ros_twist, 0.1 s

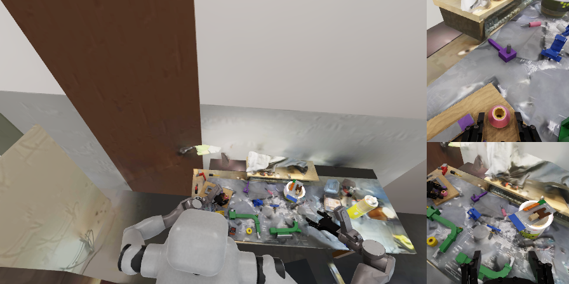R 268 -530 255, 70 44 -57, 53 -85 0, 70. L 431 -98 31, 50 -70 -51, -81 -59 1, 42. Camera -102 -39 1193, 65 4 -76, 8 -100 2

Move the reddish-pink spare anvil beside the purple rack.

right_twist: {linear: {x: 0.000, y: 0.000, z: 0.000}, angular: {x: 0.00, y: 0.00, z: 0.00}}
right_gripper: {position: 0.070}
left_twist: {linear: {x: 0.001, y: -0.006, z: 0.001}, angular: {x: 0.00, y: 0.00, z: 0.00}}
left_gripper: {position: 0.044}
